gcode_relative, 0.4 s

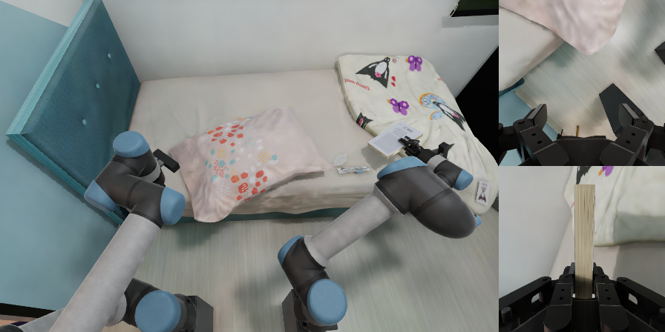R 636 -763 126, 90 33 -28, -15 -37 -92, 16. L 334 252 302, -1 1 -100, -65 -76 0, 85. Camera -80 -32 1088, 55 -1 -83, -6 -100 -2

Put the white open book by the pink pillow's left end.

T1 G91 G1 X6.0 Y58.1 Z36.2 A-1.9 B2.1 C0.4 S0.0
